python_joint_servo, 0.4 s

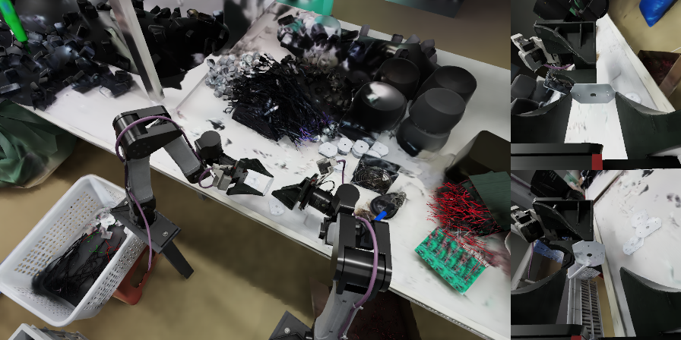R joints 23 115 44 69 -67 44, 289 -4 124, 0 100 -1, 68 -1 -73, 77. L joints -21 106 25 81 69 44, 273 46 127, 0 -100 0, -72 0 -70, 61. Camera -92 -187 908, 43 31 -85, 59 -81 0
right.servo_j([0.407, 2.016, 0.774, 1.196, -1.164, 0.773])
right.gripper.move(0.077)
left.servo_j([-0.364, 1.842, 0.440, 1.406, 1.205, 0.767])
left.gripper.move(0.061)

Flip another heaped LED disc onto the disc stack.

right.servo_j([0.464, 2.011, 0.818, 1.137, -1.117, 0.738])
right.gripper.move(0.076)
left.gripper.move(0.051)
